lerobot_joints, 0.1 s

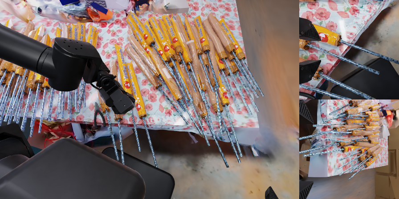R joints 26 -20 -76 -153 0 74 96, 261 -452 239, 74 31 -59, 38 -93 -1, 108. L joints 50 130 50 -141 42 41 -42, 317 114 118, 8 -19 -98, -86 49 -16, 42. Camera 147 -73 753, 36 16 -92, 41 -91 0
{"right_j1.pos": 26.4, "right_j2.pos": -20.4, "right_j3.pos": -76.4, "right_j4.pos": -153.4, "right_j5.pos": 0.0, "right_j6.pos": 74.0, "right_j7.pos": 96.2, "right_grip.pos": 100, "left_j1.pos": 49.5, "left_j2.pos": 129.8, "left_j3.pos": 50.0, "left_j4.pos": -140.5, "left_j5.pos": 41.7, "left_j6.pos": 41.1, "left_j7.pos": -41.8, "left_grip.pos": 39}

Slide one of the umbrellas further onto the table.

{"right_j1.pos": 26.4, "right_j2.pos": -20.4, "right_j3.pos": -76.4, "right_j4.pos": -153.4, "right_j5.pos": 0.0, "right_j6.pos": 74.0, "right_j7.pos": 96.2, "right_grip.pos": 100, "left_j1.pos": 56.8, "left_j2.pos": 147.6, "left_j3.pos": 54.5, "left_j4.pos": -132.8, "left_j5.pos": 40.6, "left_j6.pos": 39.9, "left_j7.pos": -43.6, "left_grip.pos": 31}
